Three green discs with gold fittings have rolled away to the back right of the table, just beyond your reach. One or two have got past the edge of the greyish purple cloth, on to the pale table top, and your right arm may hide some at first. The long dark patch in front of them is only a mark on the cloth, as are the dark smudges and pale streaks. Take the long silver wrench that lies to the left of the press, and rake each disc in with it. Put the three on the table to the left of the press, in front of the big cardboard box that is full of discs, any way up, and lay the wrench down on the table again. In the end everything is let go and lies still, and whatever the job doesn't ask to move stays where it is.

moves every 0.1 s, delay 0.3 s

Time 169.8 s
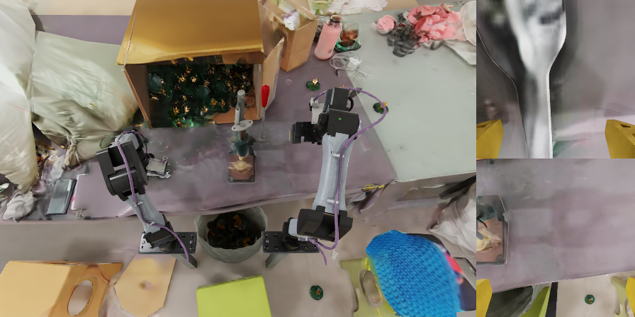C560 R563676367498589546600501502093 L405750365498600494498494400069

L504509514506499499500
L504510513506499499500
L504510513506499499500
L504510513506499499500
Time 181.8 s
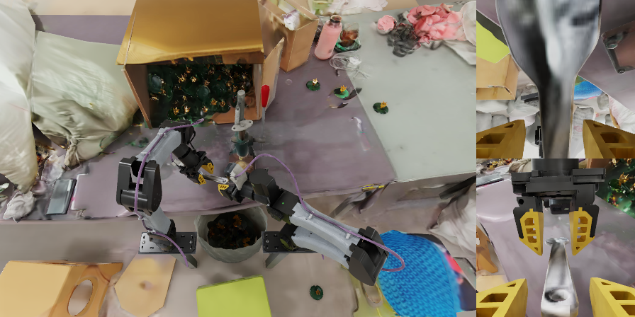C560 R489705341420538547550497586040 L474719349554579469551500586036

hold
hold
hold
R500500500501500500460
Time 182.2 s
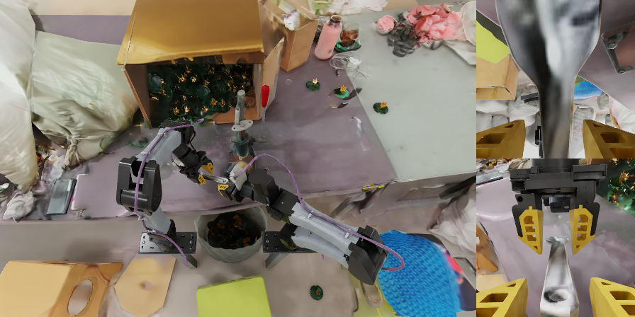C560 R489705341421538547550497586040 L474719349554579469551500586036

R500500500501500500460
R501500500501500500477
R500500500501500500476
R500500500501500500476
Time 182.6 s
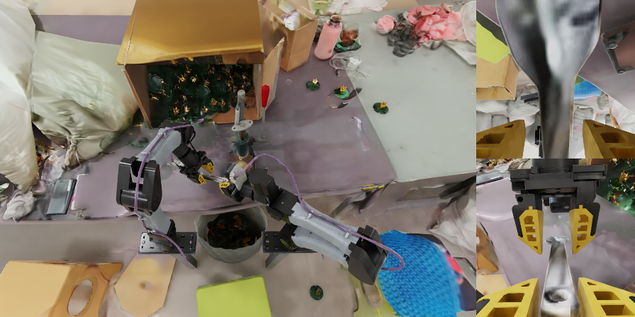C560 R489705341421538547550497586024 L474719349554579469550500586036

hold
hold
hold
hold
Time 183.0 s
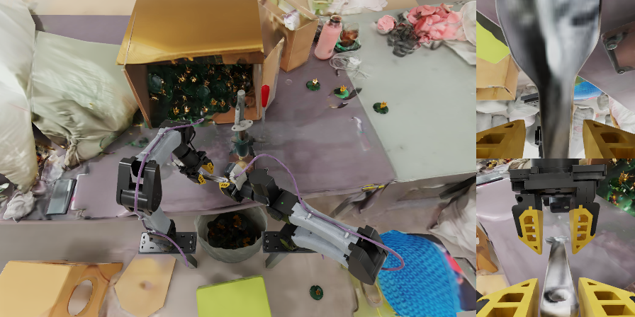C560 R489705341420538547550497586024 L474719349553579469551500586036

L500500499500500499531
L500500499500500499531
L500500499499500499527
R498491501
R495484502503498504490
R495483502503498504490
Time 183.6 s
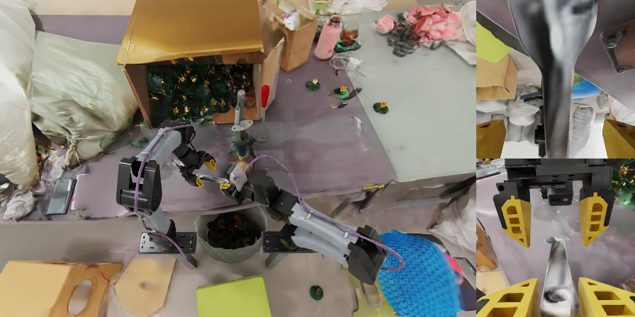C560 R490710341423542547551497586024 L474718349554578469550499586066

R496484502503499504490
R507482501503499503490 L489495505501501502507
R518480499502498501490 L478489511503502504507
R530479496500497500490 L469487515507506509506
R538483493498497497490 L464492514510509515500
